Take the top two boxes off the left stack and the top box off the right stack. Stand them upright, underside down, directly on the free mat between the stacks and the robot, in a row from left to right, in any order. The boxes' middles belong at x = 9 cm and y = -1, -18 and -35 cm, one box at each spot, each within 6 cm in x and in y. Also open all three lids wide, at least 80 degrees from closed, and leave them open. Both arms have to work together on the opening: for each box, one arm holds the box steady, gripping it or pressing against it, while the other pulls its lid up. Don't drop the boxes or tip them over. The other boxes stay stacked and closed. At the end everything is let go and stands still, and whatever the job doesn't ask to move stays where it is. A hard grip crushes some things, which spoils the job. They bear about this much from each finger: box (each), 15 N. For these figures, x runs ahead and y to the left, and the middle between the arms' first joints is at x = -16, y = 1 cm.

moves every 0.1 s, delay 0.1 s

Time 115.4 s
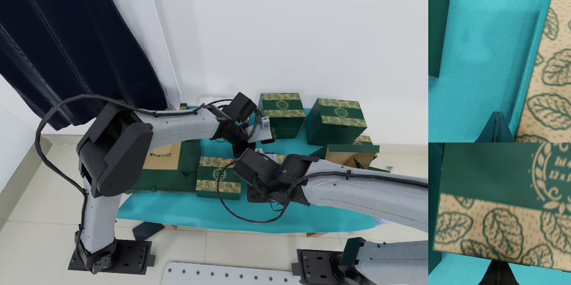C556 R533643303502595530600499496000 L532643339557582508506506400000

R498495506 L505506488497501500500
R498494506 L504507488497502500500
R498491506 L504507488497502500500
R498488506 L504506487496502501500
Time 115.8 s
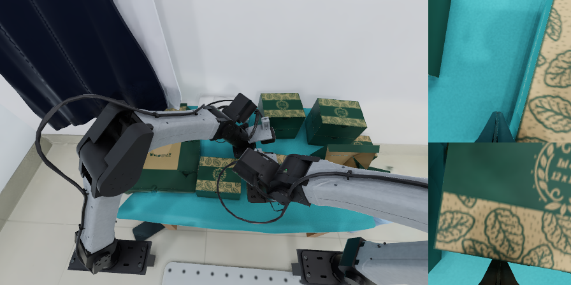C556 R532643303502595530600499498000 L532643340557582509507506400000

R498486506 L504506487496502501500
R496484508503501501500 L503506489496502501500
R494483509504501502500 L503505491497502501500
R491484511504501502500 L502505492497501500500
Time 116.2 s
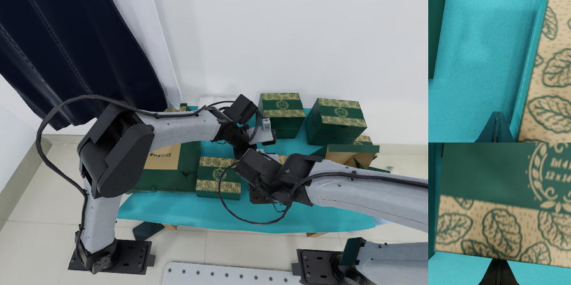C556 R534642301503596529600497499000 L533644338556582508507505400000

R491485511505501503500 L502504493
R490486512505501503500 L502504494
R490486512505501503500 L502504494
R490486512505501503500 L502504494
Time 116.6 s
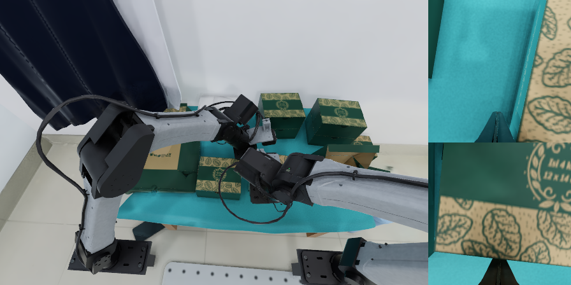C556 R534641301504596528600496499000 L533644338556582508507505400000

R491488511505501503500 L502504494
R493490511505501502500 L502504494
R496492510505501501500 L502504494498502500500
R498494509505501500500 L502504493498502500500
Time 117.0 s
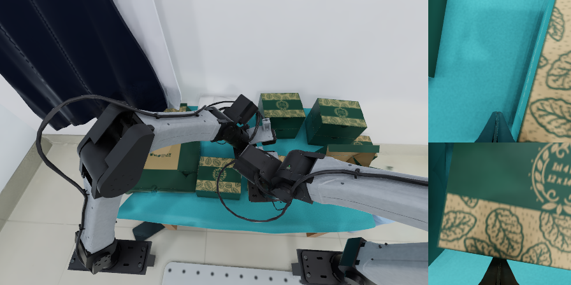C556 R533640302502596528600499499000 L533644339556582509508505400000

R499495509505501500500 L502504493497503500500
R499495509505501500500 L502504492497503500500
R499495508505501500500 L503503493498503499500
R499495508505501500500 L503503494498503499500
R499495508505501500500 L502503493498503500500
R499495508505501500500 L502504493497503500500
R499495508505501500500 L503503493498503499500
R499495508505501500500 L503503494498503499500
R499495508505501500500 L502504493498503500500
R499495508505501500500 L502504493497503500500
R499490509505501500500 L503503493498503500500
R500484509505501500500 L503503494498503499500
R500479510505501500500 L503503494498503499500
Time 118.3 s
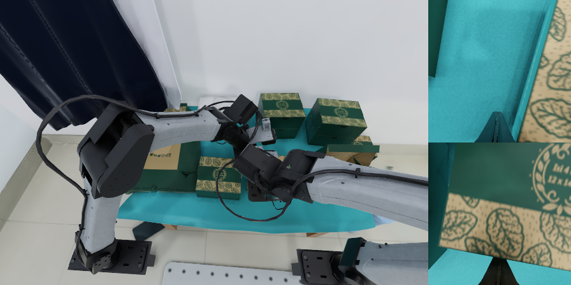C556 R532639302501596528600499499000 L532644339556582509508506400000

R500479511505501500500 L503503494498503499500
R502483510504501499500 L503504493498503500500
R504490509503501498500 L503503494498503500500
R505493508503501498500 L503503494498503499500
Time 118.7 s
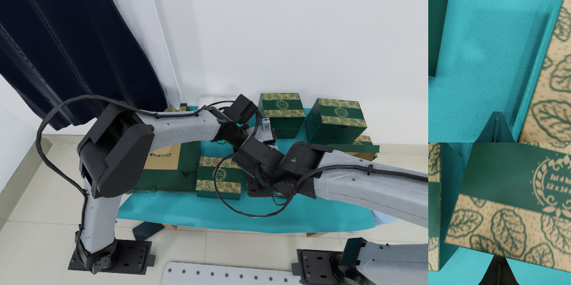C556 R531633303499595530600501499000 L532644339556582509508505400000

R507494508502501497500 L504503495498503499500
R508493508502501497500 L504503495498503499500
R508493507502501497500 L504503495498503499500
R508496506502501496500 L504502496498503499500
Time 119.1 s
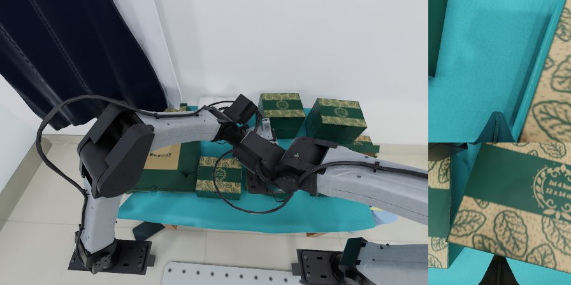C556 R530630304498595531600502499000 L532644339556582509508505400000

R508499505501501496500 L503502496
R508502505501500496500 L503502497
R508503504501500496500 L502502497
R508504503501501496500 L502502497
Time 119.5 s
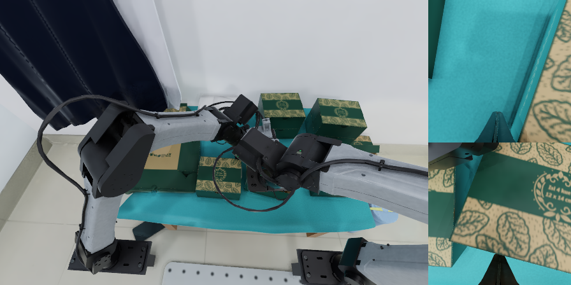C556 R530628305498595532600502499000 L533644338557582508508504400000

R508504503501501496500 L502502497
R508504503501501496500 L502502497
R508504503501501497500 L502502497
R508504503501501497500 L502502497
R508504503501501496500 L502502497
R508504503501501497500 L502502497
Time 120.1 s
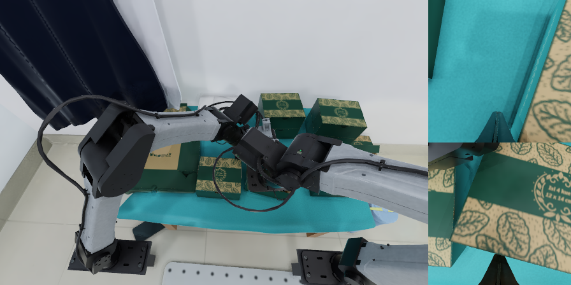C556 R530628305498595532600502499000 L533644338557582508508504400000

R507504503501501497500 L502502497
R507504503501501497500 L502502497
R507504503501501497500 L502502497
R510498505501501497500 L503502497
R512493506501502497500 L503502497
R513490507501502497500 L503502497
R511490507 L503502497
R509492506 L502502498
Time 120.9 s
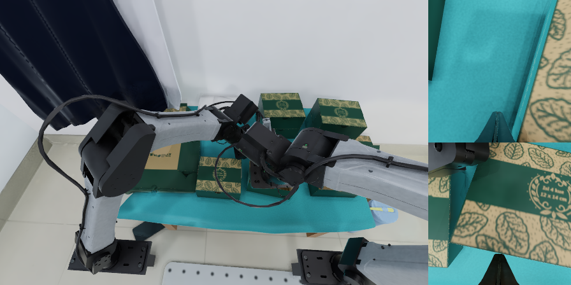C556 R532625306499595532600501498000 L533644338557582507507504400000

R509494505 L502502499
R509496504 L502502499
R509497503 L501502499
R508499501499499497500 L501502500
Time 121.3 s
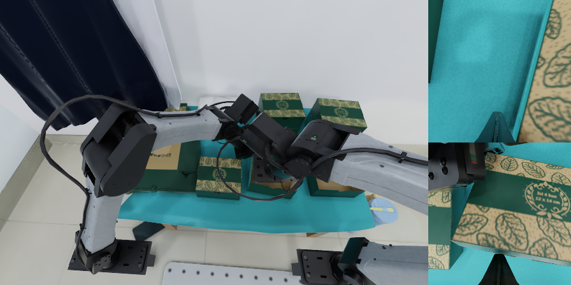C556 R533622309499594534600502498000 L534644338557582506507503400000

R507502499498499497500 L501502500
R506505497497500497500 L500502500
R505506496497500497500 L500502501
R504507496497500498500 L499502501
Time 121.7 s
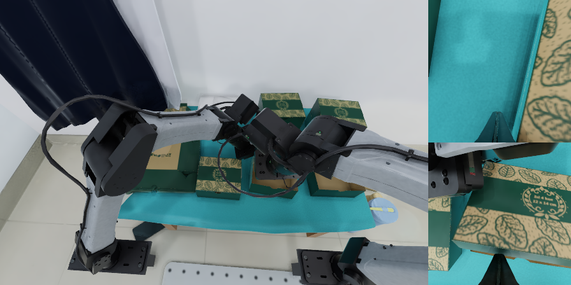C556 R534620310499594535600501498000 L534644338558581505506502400000

R504507496497500498500 L499502501
R504507496497500498500 L499502502
R503507496498500498500 L499502502
R503507497 L499501502
R503507497 L499501502
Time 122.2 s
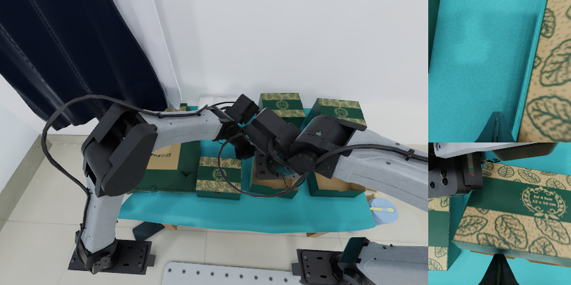C556 R535620310500594534600501498000 L534644338558581505505502400000

R503507497 L499501502
R503506497 L499502502
R503506497 L499501502
R503506497 L499502502
R502506497 L499501502
R501504498 L498501501
R501502499 L498501501
R500502499 L498501501
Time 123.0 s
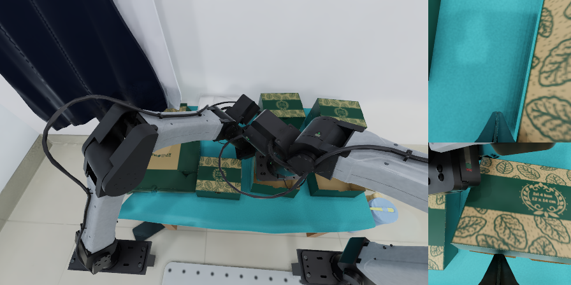C556 R535621309501594533600500498000 L535644338557582506505503400000

L498501501
L498501501
L498501501
L498501501
R499498499 L499500503
R499496498 L500499505
R498493496 L501495509
R497490494 L502491512
R494486491 L503480516
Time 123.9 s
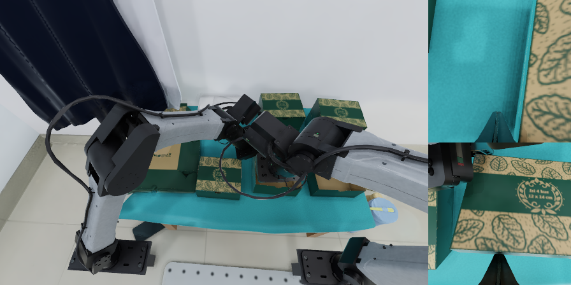C556 R537622308504595532600497498000 L534645337556583504505501400000

R491481489501499504500 L504468520503498498500
R492482487505498506500 L500453521506498492500
R494484486508496508500 L496439524509497486500
R496485487507496508500 L493441525510496486500
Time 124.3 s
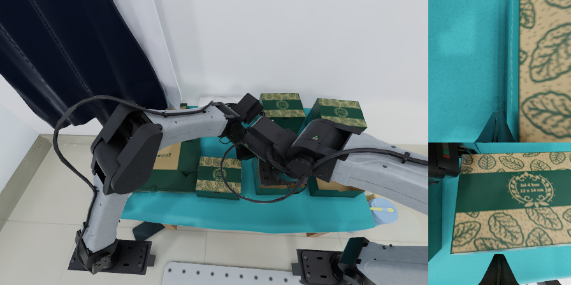C556 R539621306508594533600493497000 L534645335552585497502495400000

R500491486507495507500 L480439521510495485500
R501495486507494507500 L467444519510494486500
R500495486506494506500 L467452519509494489500
R501496488506492506500 L473455509510492490500
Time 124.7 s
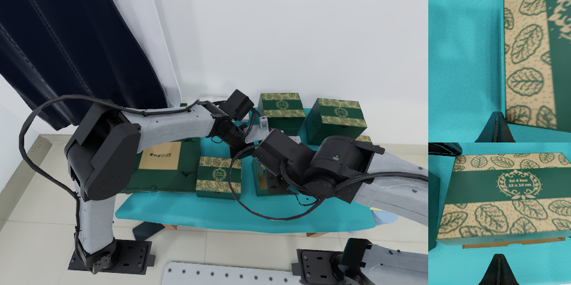C556 R542621303506591541600494499000 L529638333559581498502496400000

R501500489506491506500 L477458498511491490500
R501499489505491506500 L480462498509491491500
R500499490505490506500 L485462495509488492500
R500501490505489506500 L487465490509486493500
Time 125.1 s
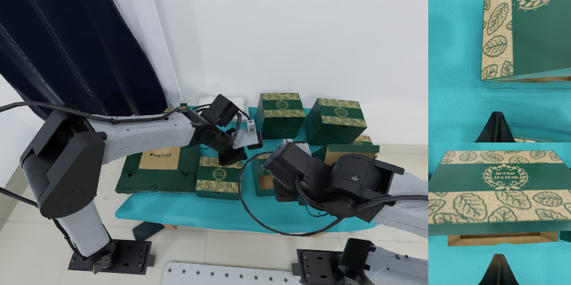C556 R546623301503588547600495502000 L522635327563577501504498400000

R500501490504490505500 L487468493508486494500
R501502491504489504500 L488466495509484494500
R501503492505489505500 L487467494510483493500
R500502492503489505500 L488469497509484494500
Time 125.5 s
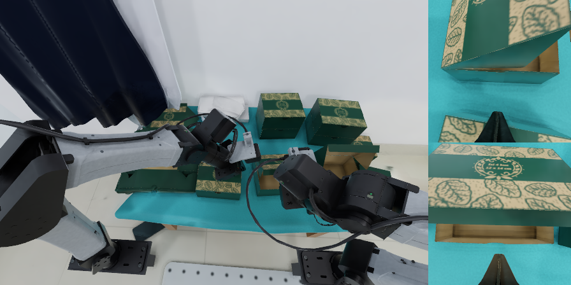C556 R549626300499586552600496508000 L519633315564577505508500400000

R500502493503489505500 L494472498509482493500
R500502494503490505500 L498477501509481493500
R500503492503490505500 L499480499507481494500
R495499493502491505500 L498477510507482494500
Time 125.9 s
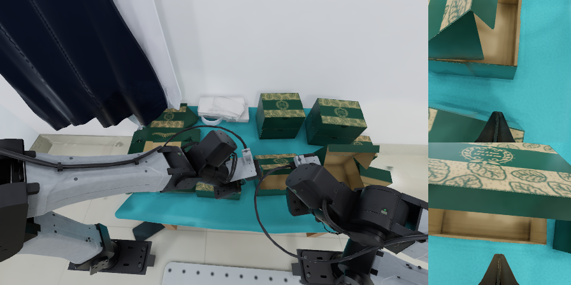C556 R553629299496583556599495514000 L518633305564576510513502401000

R494499494501491505500 L501476517507482492500
R493499495501492506500 L504476518508483492500
R494499495501492506500 L505478516508484492500
R492498494500492506500 L504478517507485492500
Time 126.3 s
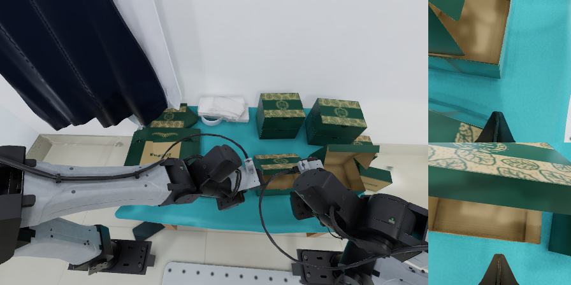C556 R555631298495581558598494517000 L519635300563576514519503402000

R491497494500492506500 L503479519507486493500
R490497494500492506500 L502480519506486493500
R490497495500493507500 L503481519506487493500
R490498495500493507500 L503483519506487494500
